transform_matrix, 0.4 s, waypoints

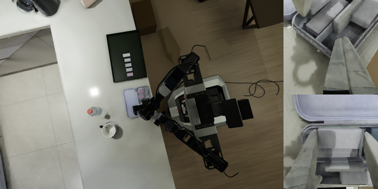R 383 -104 30, 38 -2 -93, -4 -100 0, 50. L 315 -58 21, 57 -72 -40, -79 -62 0, 0. Camera 389 -92 1234, -2 -9 -100, -97 23 0
right matrix: 0.926 -0.038 0.376 0.383 -0.034 -0.999 -0.015 -0.104 0.376 0.001 -0.927 0.030; gripper: 0.050
left matrix: 0.244 -0.788 0.566 0.315 -0.316 -0.616 -0.722 -0.058 0.917 -0.003 -0.399 0.021; gripper: 0.000

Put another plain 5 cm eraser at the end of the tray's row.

right matrix: 0.917 -0.161 0.364 0.387 -0.149 -0.987 -0.060 -0.132 0.369 0.000 -0.929 0.058; gripper: 0.044
left matrix: 0.264 -0.789 0.555 0.312 -0.340 -0.615 -0.712 -0.054 0.903 -0.001 -0.430 0.013
